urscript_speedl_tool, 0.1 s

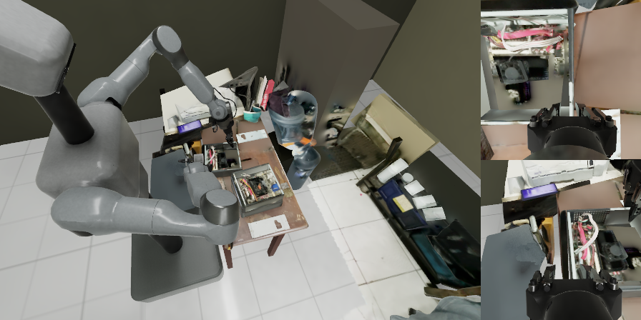R -194 973 666, -7 76 64, 99 0 11, 50. L -44 980 829, 17 98 2, -12 0 99, 31. Camera 1024, 0 81 59, 100 0 0

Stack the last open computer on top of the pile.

speedl(in_tool([-0.003, 0.000, 0.004, 0.00, 0.00, 0.00]), a=5) # right
rq_move(113) # right
speedl(in_tool([-0.005, -0.001, -0.003, 0.00, 0.00, 0.00]), a=5) # left
rq_move(163) # left
